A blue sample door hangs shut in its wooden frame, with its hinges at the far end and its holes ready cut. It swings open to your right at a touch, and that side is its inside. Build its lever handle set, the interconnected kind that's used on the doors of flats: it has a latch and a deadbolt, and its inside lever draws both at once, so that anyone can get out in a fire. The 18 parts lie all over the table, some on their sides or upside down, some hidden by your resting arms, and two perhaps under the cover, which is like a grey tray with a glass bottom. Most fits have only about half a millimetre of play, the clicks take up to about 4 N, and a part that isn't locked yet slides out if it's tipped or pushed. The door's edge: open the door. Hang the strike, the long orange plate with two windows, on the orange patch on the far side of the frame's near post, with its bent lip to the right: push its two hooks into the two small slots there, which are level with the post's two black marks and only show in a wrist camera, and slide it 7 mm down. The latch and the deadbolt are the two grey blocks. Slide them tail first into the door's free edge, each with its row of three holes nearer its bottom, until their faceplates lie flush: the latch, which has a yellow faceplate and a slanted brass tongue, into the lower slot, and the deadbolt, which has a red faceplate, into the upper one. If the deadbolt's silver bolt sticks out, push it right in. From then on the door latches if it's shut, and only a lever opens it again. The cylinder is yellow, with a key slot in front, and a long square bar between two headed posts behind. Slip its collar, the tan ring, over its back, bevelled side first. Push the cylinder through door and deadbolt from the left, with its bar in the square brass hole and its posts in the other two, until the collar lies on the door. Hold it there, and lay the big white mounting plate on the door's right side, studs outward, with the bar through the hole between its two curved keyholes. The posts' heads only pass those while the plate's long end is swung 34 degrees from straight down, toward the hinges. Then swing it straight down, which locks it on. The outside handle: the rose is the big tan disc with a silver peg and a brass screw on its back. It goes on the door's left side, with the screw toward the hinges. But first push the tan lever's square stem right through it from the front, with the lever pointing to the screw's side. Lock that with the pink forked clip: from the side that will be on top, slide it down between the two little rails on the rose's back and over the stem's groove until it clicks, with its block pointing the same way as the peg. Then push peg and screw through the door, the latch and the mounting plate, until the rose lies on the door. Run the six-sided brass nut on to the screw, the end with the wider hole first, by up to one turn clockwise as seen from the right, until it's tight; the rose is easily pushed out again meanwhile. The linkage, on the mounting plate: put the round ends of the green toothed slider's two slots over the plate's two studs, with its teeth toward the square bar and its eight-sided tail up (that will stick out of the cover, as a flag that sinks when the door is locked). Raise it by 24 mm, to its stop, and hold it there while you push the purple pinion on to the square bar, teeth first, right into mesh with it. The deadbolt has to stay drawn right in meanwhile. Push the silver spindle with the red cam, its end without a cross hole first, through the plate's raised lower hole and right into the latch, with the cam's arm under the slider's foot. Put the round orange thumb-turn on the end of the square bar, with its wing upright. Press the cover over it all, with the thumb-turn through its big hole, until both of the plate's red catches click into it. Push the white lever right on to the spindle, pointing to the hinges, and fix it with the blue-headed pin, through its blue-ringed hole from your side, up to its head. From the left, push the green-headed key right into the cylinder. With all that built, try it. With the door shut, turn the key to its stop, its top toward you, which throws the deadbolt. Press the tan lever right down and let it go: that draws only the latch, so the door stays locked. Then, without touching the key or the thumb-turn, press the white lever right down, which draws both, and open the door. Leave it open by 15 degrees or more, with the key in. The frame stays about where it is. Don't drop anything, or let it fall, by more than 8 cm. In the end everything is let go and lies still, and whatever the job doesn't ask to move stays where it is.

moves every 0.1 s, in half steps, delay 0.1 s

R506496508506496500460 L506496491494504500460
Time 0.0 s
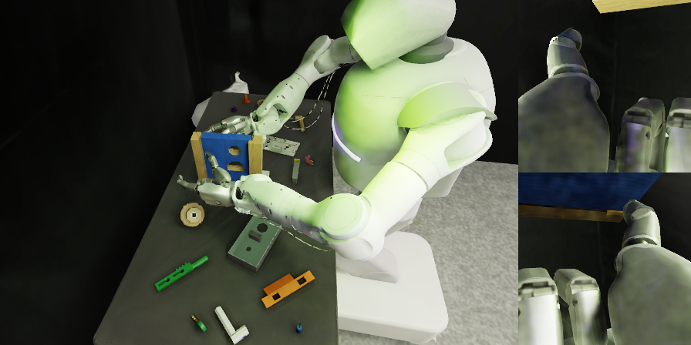C546 R460671457446500416569444455093e560627528 L450664414449491586424552460095e546628335

R515492514511492497460 L513494481487508501460
R511494513509494498460 L509494482492506500460
R511494513509494498471 L510494484492508500469
R515492514513492497482 L515492481487510501481
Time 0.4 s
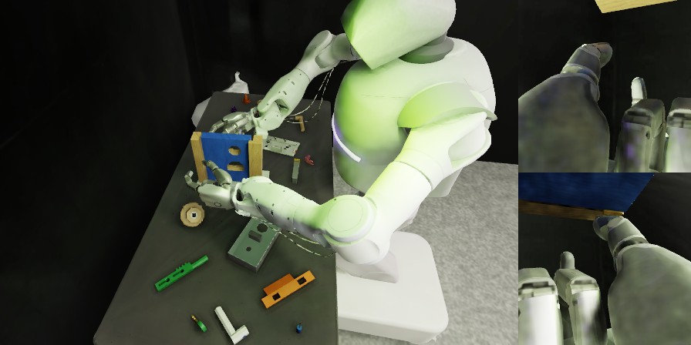C546 R462670459450506414571446455031e561624531 L452663411453496588422549461031e547625332

R514490518513490497500 L515492475485510500500e516484469
R514490516511490499500e515482521 L514492477487510501500e518486472
R514490518513492499500e518482519 L514494477488508499500
R516492519513492497500 L514492477487508501500
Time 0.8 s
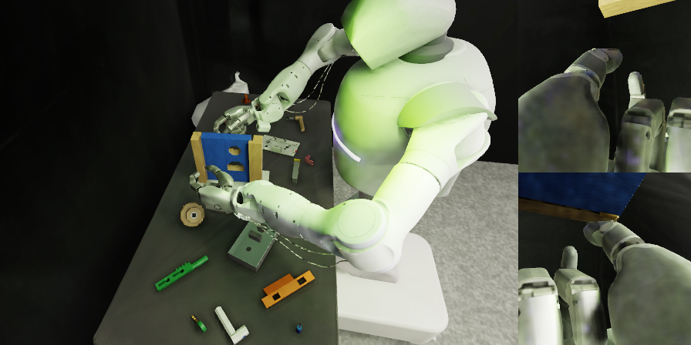C546 R466668462456515411573449455020e563619535 L456662407460505592419545462020e549621326

R516490519513490497500 L515492475487510501500
R516490517513490497500 L516492477485510500500
R513492514511494499500 L511492482490508499500
R513494514511494499500 L511492482490508499500
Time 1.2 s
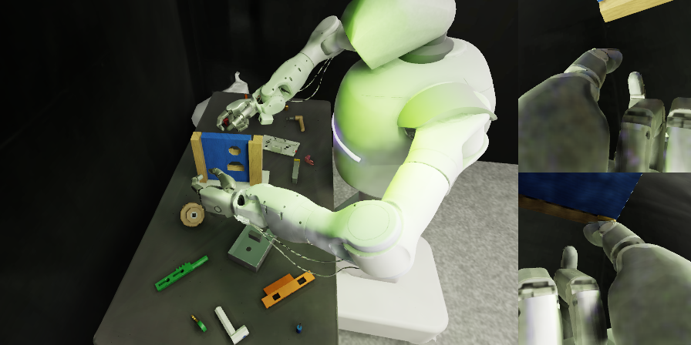C546 R469666465462523411575451455020e566614539 L459660403466513593417542464020e552616321

R514492516513492497500 L514492479487510501500
R516490519513490497500 L515492475487510501500
R516490519513490497500 L516492477487510501500
R513494514511494499500 L511494482490506499500
